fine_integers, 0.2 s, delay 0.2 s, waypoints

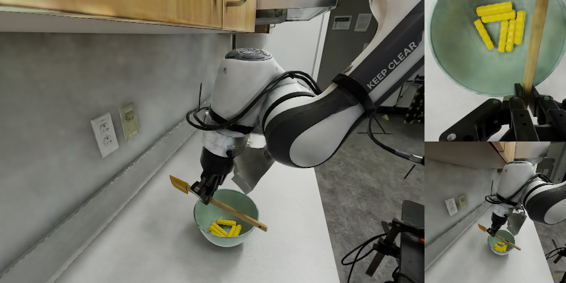R 608 252 129, 26 2 -97, -8 100 0, 7. Camera 344 542 484, 58 -68 -45, -77 -64 -1
60819,25165,12858,-1135,28801,170,747

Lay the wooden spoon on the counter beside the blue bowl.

60835,25128,12747,-1219,28877,207,45
